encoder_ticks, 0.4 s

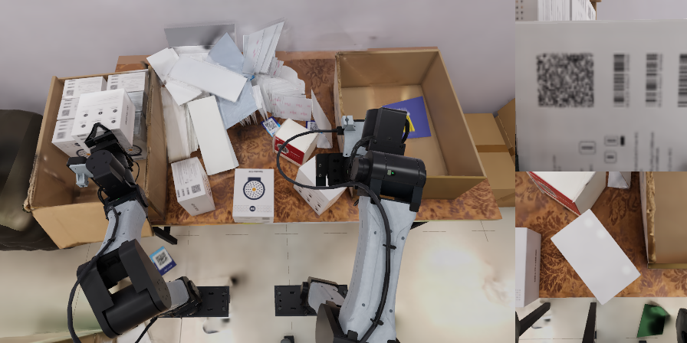R joints -12 77 98 -85 -6 -12, 272 -213 314, 45 1 -89, 1 -100 0, 95. L joints 27 87 44 34 -3 -88, 411 389 235, 86 49 -15, 15 3 99, 81. Camera 15 -30 881, 41 1 -91, -1 -100 -1
1908,2926,3166,1083,1981,1917,95,2354,3033,2553,2431,2017,1050,81

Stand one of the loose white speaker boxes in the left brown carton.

1950,2946,3167,1080,2019,1851,91,2365,2989,2633,2284,2026,1058,38
